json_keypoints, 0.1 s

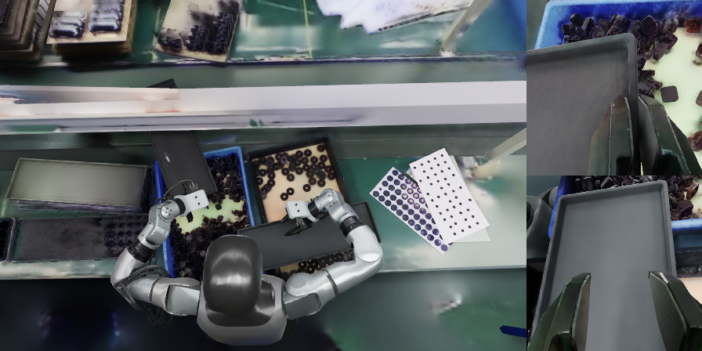R 201 -116 119, -36 72 -59, 93 27 -24, 35. L 298 140 127, 49 -52 -69, -87 -34 -36, 6. Camera 7 -47 1110, 35 0 -94, 0 -100 0
{"right": {"points": [243.8, -202.8, 190.5, 175.2, -123.6, 125.9, 226.8, -108.8, 112.7]}, "left": {"points": [239.1, 203.2, 209.9, 287.3, 136.0, 122.0, 309.6, 144.8, 131.3]}}

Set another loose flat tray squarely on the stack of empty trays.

{"right": {"points": [251.0, -205.0, 185.8, 182.9, -121.2, 126.4, 235.2, -108.9, 110.3]}, "left": {"points": [252.0, 249.9, 221.6, 321.6, 203.0, 135.3, 336.0, 214.8, 142.7]}}
